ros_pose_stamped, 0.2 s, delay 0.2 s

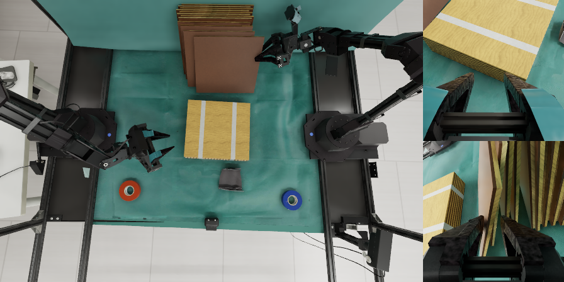R 272 -167 125, -12 92 -38, 89 -7 -45, 20. L -47 146 114, 34 -79 -50, -92 -39 -2, 37. Camera -162 16 794, 17 -2 -98, 0 -100 2
right_pose: {position: {x: 0.2724, y: -0.1665, z: 0.1251}, orientation: {x: -0.687, y: -0.464, z: -0.251, w: 0.499}}
right_gripper: {position: 0.0204}
left_pose: {position: {x: -0.0469, y: 0.1455, z: 0.1139}, orientation: {x: 0.721, y: -0.482, z: 0.419, w: 0.270}}
left_gripper: {position: 0.0368}

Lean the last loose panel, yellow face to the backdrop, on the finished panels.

right_pose: {position: {x: 0.2609, y: -0.2178, z: 0.1319}, orientation: {x: -0.686, y: -0.465, z: -0.254, w: 0.498}}
right_gripper: {position: 0.0272}
left_pose: {position: {x: -0.0470, y: 0.1456, z: 0.1139}, orientation: {x: 0.721, y: -0.482, z: 0.419, w: 0.270}}
left_gripper: {position: 0.0378}
